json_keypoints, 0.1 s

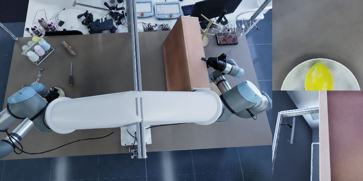R 436 -533 408, 34 92 18, 0 20 -98, 16. L 294 688 103, 0 0 -100, -86 51 0, 87. Camera -170 -5 1633, 31 -1 -95, -6 -100 0
{"right": {"points": [395.1, -643.8, 386.3, 436.5, -536.9, 426.1, 436.4, -529.8, 390.8]}, "left": {"points": [293.7, 688.6, 223.3, 248.2, 715.8, 103.1, 339.8, 661.2, 103.4]}}

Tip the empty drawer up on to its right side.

{"right": {"points": [395.1, -643.9, 386.1, 436.4, -535.9, 420.5, 436.4, -531.0, 396.3]}, "left": {"points": [293.7, 688.5, 223.1, 248.2, 715.6, 103.0, 339.5, 661.4, 103.2]}}
